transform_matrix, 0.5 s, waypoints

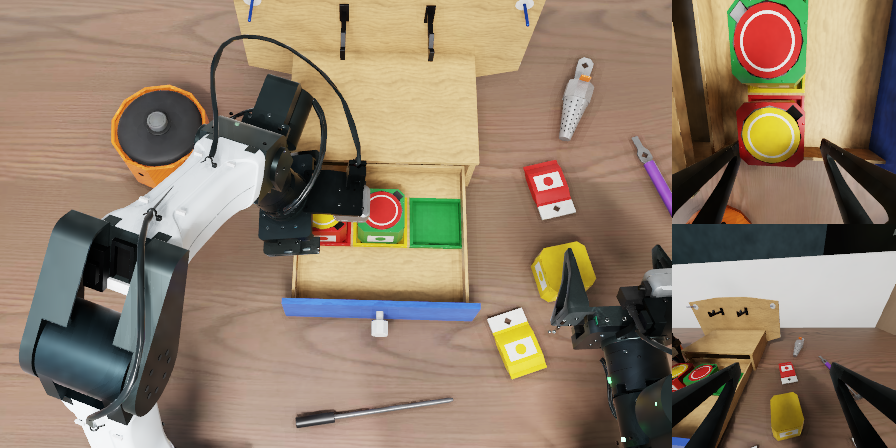R 242 -245 193, 100 5 -7, 5 -100 -2, 91. L 341 85 59, 7 -28 -96, -100 1 -8, 81. Camera 11 34 915, 35 2 -94, 1 -100 -2
right matrix: 0.074 0.046 0.996 0.242 -0.021 -0.999 0.048 -0.245 0.997 -0.024 -0.073 0.193; gripper: 0.091
left matrix: -0.032 -0.997 0.074 0.341 -0.961 0.010 -0.277 0.085 0.275 -0.080 -0.958 0.059; gripper: 0.081

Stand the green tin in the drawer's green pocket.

right matrix: 0.081 0.053 0.995 0.242 -0.021 -0.998 0.055 -0.244 0.997 -0.025 -0.080 0.191
left matrix: -0.043 -0.995 0.091 0.345 -0.956 0.015 -0.293 0.079 0.291 -0.100 -0.952 0.067; gripper: 0.082
